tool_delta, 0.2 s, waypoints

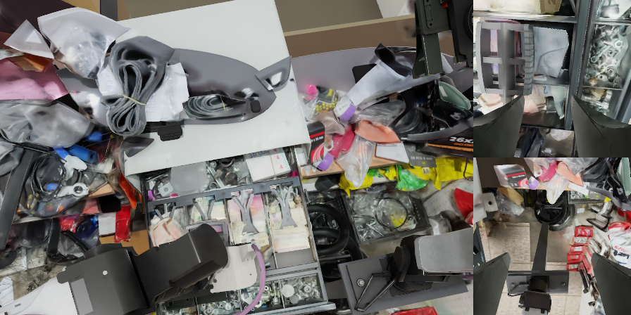R 294 471 334, -7 90 43, 98 -1 18, 87. L -100 657 59, 33 92 20, 20 14 -97, 50. Camera 1916, -3 93 37, 100 4 0

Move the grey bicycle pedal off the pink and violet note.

R500500500 L521488496490505504501
